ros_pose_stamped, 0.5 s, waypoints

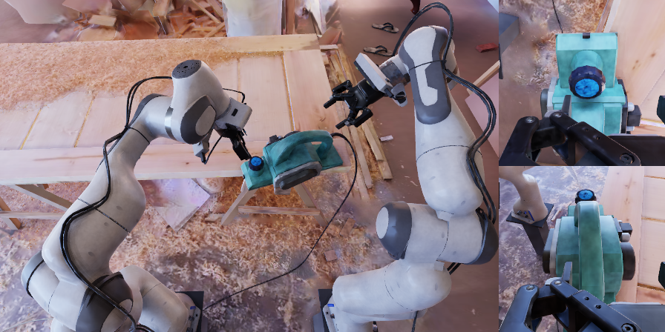R 480 -222 1021, -20 77 -61, 97 25 -1, 88. L 411 45 969, 7 -33 -94, 97 24 -1, 88. Camera -119 24 1685, 54 1 -84, -1 -100 -2
right_pose: {position: {x: 0.4805, y: -0.2218, z: 1.0209}, orientation: {x: -0.553, y: -0.707, z: -0.267, w: 0.352}}
right_gripper: {position: 0.0876}
left_pose: {position: {x: 0.4111, y: 0.0447, z: 0.9692}, orientation: {x: 0.607, y: 0.776, z: -0.111, w: 0.133}}
left_gripper: {position: 0.0876}

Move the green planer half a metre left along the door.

right_pose: {position: {x: 0.4499, y: -0.1958, z: 0.9652}, orientation: {x: -0.550, y: -0.711, z: -0.266, w: 0.347}}
left_pose: {position: {x: 0.3922, y: 0.0103, z: 0.9060}, orientation: {x: 0.601, y: 0.780, z: -0.110, w: 0.136}}
